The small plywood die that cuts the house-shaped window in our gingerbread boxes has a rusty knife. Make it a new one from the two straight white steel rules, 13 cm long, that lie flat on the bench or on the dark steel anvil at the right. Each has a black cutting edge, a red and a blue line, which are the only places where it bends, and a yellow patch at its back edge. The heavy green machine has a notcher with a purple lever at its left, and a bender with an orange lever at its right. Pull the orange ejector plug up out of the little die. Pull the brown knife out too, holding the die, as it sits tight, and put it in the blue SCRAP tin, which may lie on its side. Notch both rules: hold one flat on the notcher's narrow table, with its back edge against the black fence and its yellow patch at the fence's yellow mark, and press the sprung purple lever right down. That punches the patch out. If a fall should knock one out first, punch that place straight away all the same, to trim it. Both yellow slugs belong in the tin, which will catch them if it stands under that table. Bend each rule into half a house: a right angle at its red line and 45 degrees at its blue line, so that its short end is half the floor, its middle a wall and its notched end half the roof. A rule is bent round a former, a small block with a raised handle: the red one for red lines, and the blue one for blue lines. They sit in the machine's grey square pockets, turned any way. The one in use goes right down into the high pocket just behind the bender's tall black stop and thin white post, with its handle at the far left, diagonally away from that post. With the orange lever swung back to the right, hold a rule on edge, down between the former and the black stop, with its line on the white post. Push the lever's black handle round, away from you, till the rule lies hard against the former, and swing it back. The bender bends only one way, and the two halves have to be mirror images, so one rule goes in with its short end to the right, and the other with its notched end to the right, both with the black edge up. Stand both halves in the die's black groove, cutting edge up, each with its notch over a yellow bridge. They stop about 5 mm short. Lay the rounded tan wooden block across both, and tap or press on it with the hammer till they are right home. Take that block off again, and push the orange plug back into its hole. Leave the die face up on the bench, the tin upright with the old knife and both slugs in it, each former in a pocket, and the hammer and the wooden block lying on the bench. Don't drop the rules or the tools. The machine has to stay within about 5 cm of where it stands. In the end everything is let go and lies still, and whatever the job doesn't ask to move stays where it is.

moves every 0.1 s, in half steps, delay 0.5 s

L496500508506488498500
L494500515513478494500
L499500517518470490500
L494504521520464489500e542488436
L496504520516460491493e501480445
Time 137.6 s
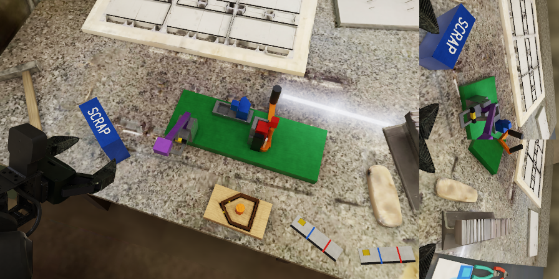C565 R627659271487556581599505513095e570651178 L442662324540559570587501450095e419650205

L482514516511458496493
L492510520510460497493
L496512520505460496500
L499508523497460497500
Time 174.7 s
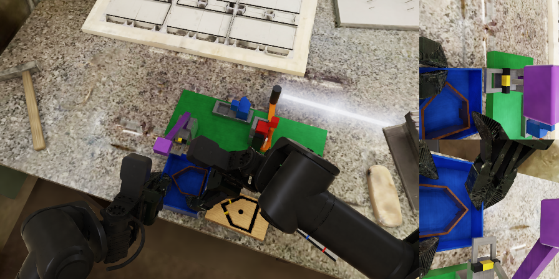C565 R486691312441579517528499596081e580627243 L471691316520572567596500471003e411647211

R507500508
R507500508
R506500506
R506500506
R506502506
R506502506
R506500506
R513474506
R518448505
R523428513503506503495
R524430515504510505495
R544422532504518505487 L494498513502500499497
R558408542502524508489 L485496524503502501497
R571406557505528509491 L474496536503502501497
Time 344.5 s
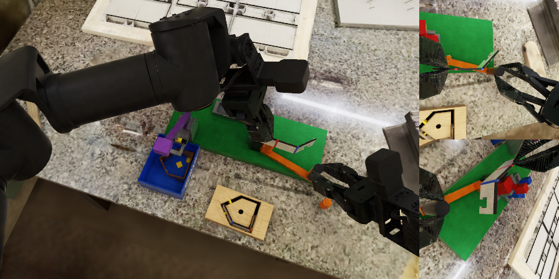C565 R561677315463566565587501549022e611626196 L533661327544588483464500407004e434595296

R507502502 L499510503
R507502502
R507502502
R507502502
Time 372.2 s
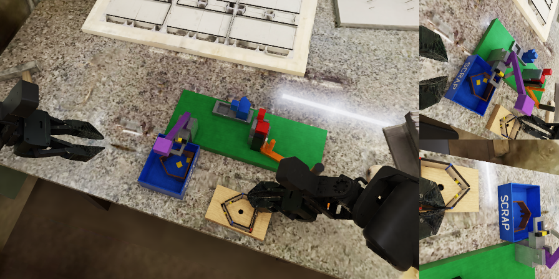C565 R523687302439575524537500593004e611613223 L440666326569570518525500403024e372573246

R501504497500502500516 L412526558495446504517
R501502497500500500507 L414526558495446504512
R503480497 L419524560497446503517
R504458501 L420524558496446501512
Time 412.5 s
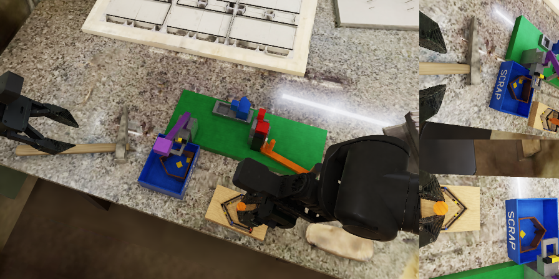C565 R517684294459590516536500593020e602578248 L420677335563577503503502400048e377595254

R505514496
R504510499
R503508497
R503508497
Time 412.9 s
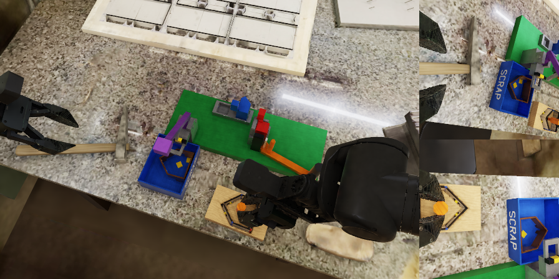C565 R518686294459590516536500593020e602579248 L420677335563577503503502400048e377595254

R503508497
R503508497
R503508497
R503508497
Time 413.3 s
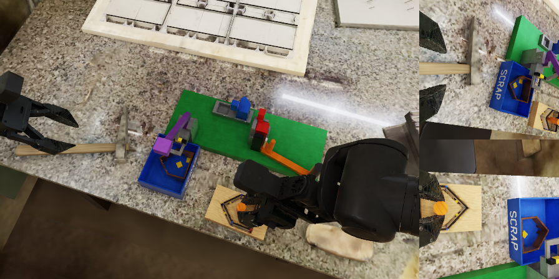C565 R518686294459590516536500593020e602579248 L420677335563577503503502400048e377595254

R503508497
R503508497
R503508497
R503508497
R503508497
R503508497
R503508497
R503502497
R503496497
R503490497
R504484499
R503488501
R503494501
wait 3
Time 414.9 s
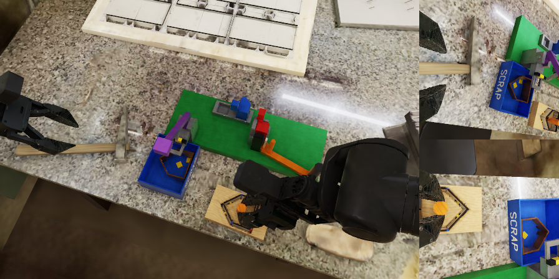C565 R518685294459590515536500593020e602579248 L420677335563577503503502400048e377595254

hold
hold
hold
R502504499
R502508499
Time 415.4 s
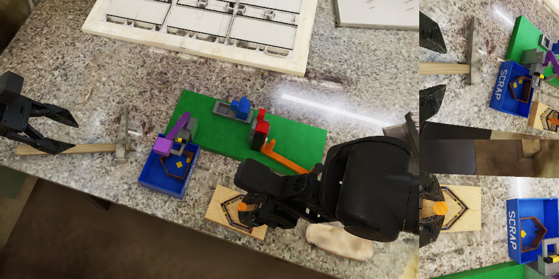C565 R518684294459590516536500593020e602578248 L420677335563577503503502400048e377595254

R502510499
R501514497
R501512497
R501512497
R499512498
R501514497
R499512498
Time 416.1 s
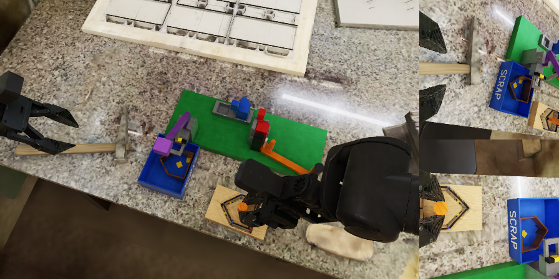C565 R518685294459590516536500593020e602578248 L420677335563577503503502400048e377595254

R501508497
R501506497
R501506497
R501506497
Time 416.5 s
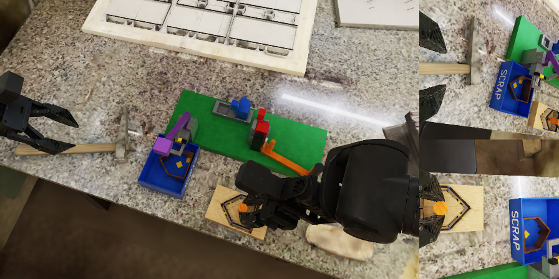C565 R518687294459590516536500593020e602579248 L420677335563577503503502400048e377595254

R501506497
R501504497
R501504497
R501504497
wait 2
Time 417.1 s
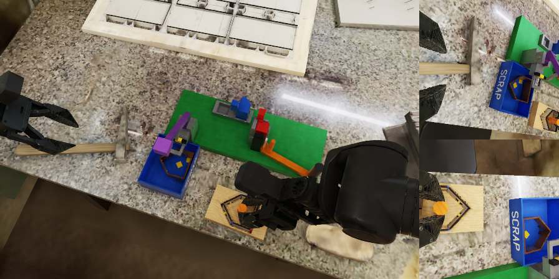C565 R518687294459590516536500593020e602580248 L420677335563577503503502400048e377595254

R501506497
R502508499
R502508499
R502508499
R502508499
R502508499
R502506499
R502504499
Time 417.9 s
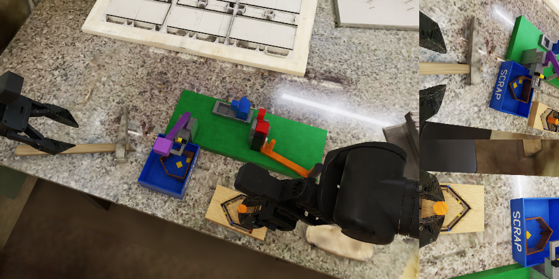C565 R518689294459590516536500593020e602581248 L420677335563577503503502400048e377595254

R502504499
R502504499
R502504499
R502504499
R502504499
R502504499
R502504499
R502504499
R502504499
R502504499
R502504499
R502504499499500498515
R502504499499500498515
R500504500500500500514
R497498503503502501506
R496498501
R498496501
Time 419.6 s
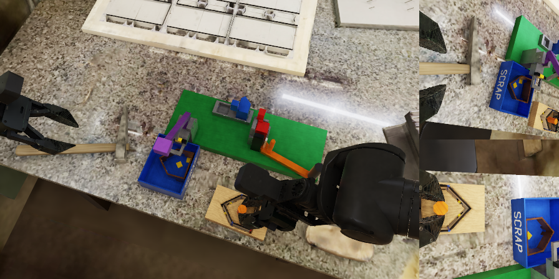C565 R518689294459590516536500593020e602581248 L420677335563577503503502400048e377595254

R498496501
R496496501
R496496501
R496496501
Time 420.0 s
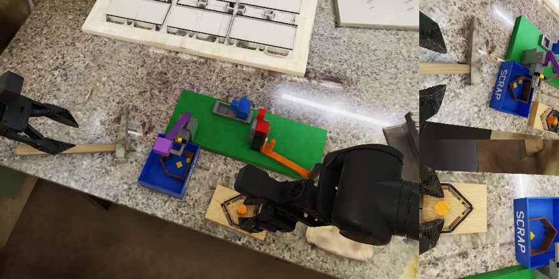C565 R519690294460590516536499593033e602581248 L420677335563577503503502400048e377595254

R497474503
R497450503
R508438504
R517440501504500505500
R544448486506504513500
R564450477511508520500
R585456464511512522500
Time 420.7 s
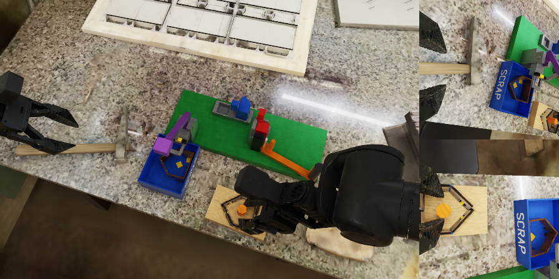C565 R519688292460590515537500593033e603580247 L420677335563577503503502400048e377595254

R590456460512512523500
R577464466509510520500
R564470477505510515500e535500388
R533480491505506509500e515496443
